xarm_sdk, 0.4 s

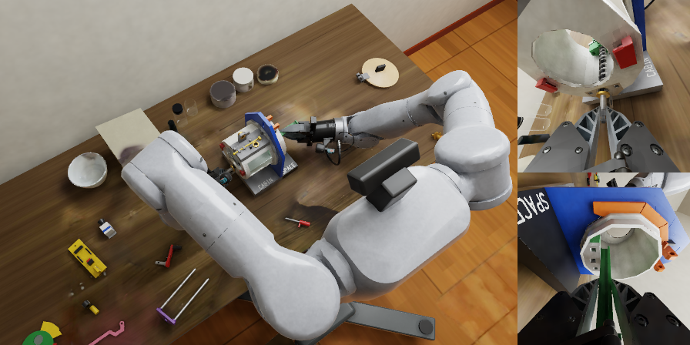R 429 -116 100, 55 84 -2, 0 2 100, 16. L 422 103 78, 38 -65 -66, -88 -2 -48, 7. Camera -34 286 1134, 35 -23 -91, -56 -83 0
right.set_servo_cartesian([429.0, -116.4, 99.5, 90.9, 0.5, 146.9])
right.set_gripper_position(163)
left.set_servo_cartesian([422.4, 103.3, 77.9, -143.8, -35.2, -111.6])
left.set_gripper_position(72)

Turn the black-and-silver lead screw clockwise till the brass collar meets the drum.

right.set_servo_cartesian([428.6, -116.0, 99.8, 90.9, 0.4, 146.9])
right.set_gripper_position(0)
left.set_servo_cartesian([416.1, 97.6, 79.7, -124.6, -27.4, -121.8])
left.set_gripper_position(0)
